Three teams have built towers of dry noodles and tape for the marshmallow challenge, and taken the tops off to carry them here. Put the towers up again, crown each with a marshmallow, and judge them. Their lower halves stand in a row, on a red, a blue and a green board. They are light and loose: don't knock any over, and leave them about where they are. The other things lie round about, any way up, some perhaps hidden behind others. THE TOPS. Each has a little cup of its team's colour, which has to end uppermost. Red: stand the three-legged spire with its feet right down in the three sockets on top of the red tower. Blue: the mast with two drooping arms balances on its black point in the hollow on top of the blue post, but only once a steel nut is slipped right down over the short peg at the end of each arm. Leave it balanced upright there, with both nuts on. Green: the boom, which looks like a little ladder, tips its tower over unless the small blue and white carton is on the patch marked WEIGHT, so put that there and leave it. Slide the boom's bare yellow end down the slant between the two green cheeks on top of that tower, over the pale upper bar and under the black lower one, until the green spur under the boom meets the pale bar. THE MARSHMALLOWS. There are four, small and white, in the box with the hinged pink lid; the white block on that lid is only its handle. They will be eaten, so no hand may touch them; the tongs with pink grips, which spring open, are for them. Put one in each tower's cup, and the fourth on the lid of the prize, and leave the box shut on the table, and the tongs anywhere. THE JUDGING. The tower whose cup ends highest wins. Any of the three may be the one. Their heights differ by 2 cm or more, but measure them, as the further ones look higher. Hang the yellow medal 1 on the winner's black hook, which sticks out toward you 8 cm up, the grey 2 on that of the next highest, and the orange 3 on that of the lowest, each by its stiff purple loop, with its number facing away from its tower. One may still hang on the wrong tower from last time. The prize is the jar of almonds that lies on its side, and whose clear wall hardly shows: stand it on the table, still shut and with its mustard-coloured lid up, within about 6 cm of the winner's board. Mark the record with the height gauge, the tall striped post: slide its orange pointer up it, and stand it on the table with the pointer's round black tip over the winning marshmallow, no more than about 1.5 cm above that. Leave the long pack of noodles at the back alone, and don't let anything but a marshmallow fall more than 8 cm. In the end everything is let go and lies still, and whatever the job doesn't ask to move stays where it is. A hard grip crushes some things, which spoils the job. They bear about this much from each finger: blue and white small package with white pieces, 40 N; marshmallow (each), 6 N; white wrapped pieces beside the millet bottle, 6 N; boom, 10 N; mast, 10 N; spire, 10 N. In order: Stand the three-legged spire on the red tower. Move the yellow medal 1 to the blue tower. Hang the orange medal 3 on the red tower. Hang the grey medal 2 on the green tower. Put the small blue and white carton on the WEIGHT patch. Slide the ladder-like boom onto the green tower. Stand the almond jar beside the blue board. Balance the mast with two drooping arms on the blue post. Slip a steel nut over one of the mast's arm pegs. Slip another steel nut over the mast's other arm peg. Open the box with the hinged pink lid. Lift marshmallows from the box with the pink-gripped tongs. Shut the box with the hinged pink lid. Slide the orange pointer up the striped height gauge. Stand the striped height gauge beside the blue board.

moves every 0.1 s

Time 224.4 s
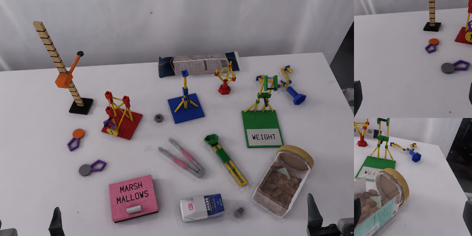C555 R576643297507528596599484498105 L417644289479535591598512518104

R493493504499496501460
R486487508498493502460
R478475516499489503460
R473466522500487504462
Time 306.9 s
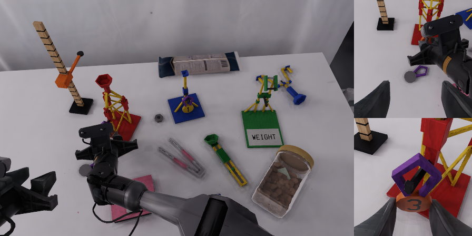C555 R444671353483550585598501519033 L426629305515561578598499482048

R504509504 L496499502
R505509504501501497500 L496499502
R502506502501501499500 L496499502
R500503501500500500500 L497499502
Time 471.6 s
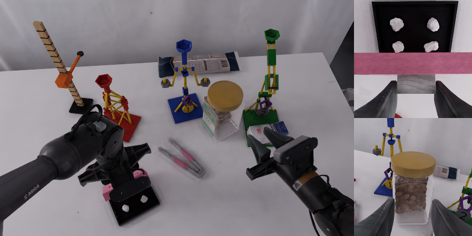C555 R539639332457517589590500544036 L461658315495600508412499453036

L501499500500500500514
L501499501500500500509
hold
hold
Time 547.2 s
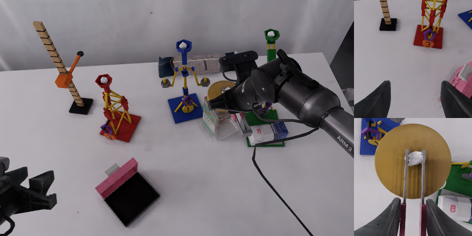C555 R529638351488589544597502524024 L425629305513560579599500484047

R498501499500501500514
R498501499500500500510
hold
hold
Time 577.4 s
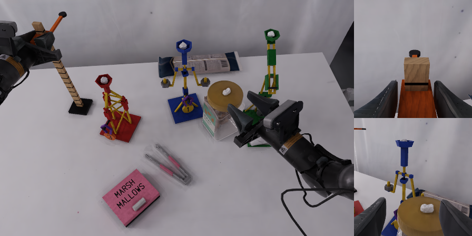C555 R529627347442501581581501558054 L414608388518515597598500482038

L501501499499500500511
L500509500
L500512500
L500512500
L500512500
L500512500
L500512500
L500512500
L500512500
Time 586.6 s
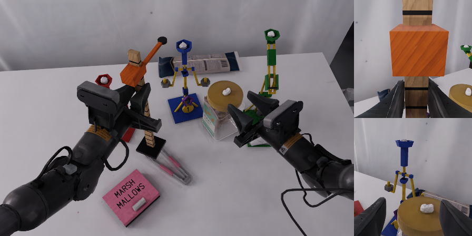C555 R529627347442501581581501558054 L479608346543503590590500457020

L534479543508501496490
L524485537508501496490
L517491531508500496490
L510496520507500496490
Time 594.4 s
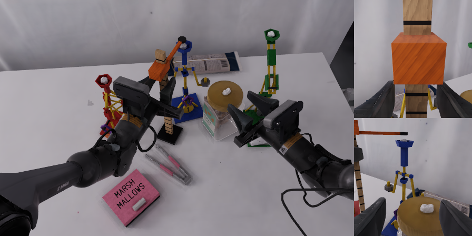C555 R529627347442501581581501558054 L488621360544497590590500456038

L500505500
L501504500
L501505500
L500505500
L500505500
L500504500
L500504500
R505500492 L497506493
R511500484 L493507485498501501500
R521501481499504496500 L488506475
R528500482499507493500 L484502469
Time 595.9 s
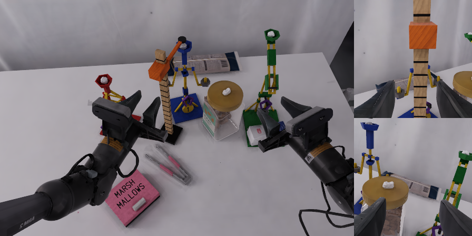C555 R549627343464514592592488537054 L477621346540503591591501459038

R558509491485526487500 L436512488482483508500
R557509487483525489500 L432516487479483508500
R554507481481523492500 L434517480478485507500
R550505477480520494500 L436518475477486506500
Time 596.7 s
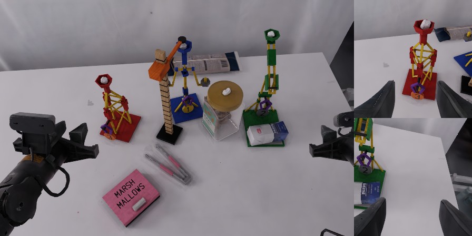C555 R582632328509554583598482501054 L437625329510544589599502488038

R506505455486499512500 L459513456484498504500
R495502459491496512500 L468513456485500502500
R488498468497494510500 L480513460488502500500
R485496474500493509500 L486512463489504499500
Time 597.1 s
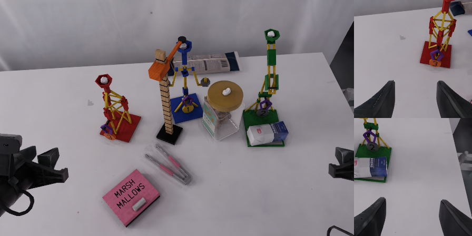C555 R584632315502563578600494502054 L426627315507556583599503490038

R485497481501493507500 L494510469492505498500
R485499486502494506500 L499507474494506498500
R488499492501495504500 L503505480496505497500
R491500496500497502500 L504505484497504497500
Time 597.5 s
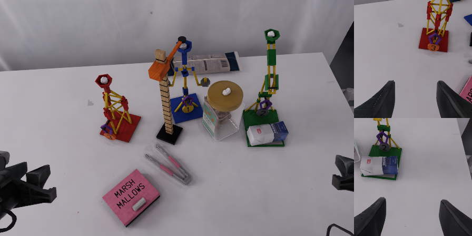C555 R581630311496561579600498506054 L424627307510560579599502486038

R493501498 L504504491498503497500
R495500499 L504504495499502498500
R496501499 L504503497
R497501499 L503503498
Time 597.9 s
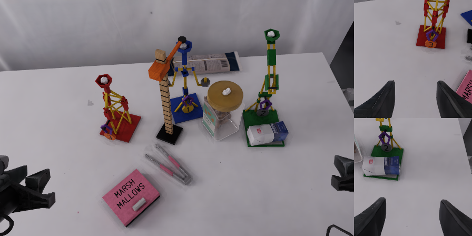C555 R581630310495561579600499507054 L424628306511560579599502484038

R497501499 L503503498
R498501499 L503503499
R498501499 L503503499
R498501498 L503503499
R498501499 L502503498
R497501499 L502503498
R497501499 L503503499
R498501499 L503503499
R498501499 L503503499
R498501498 L503503499
R498501499 L503503499
R497501499 L503503499
R497501499 L503503499
R498501499 L503503499
R498501498 L503503499
R498501499 L503503499
R498501499 L502502499
R497501499 L502501499
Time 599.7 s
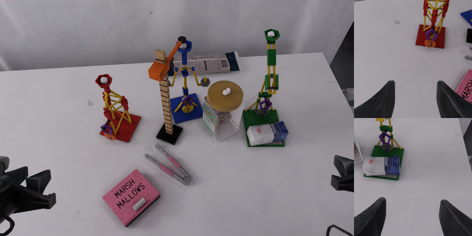C555 R581630310495561579600499507054 L425628305512561579599501484038

R497501499
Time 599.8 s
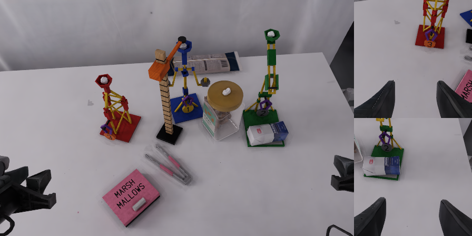C555 R581630310495561579600499507054 L425628306512560579599501484038

done
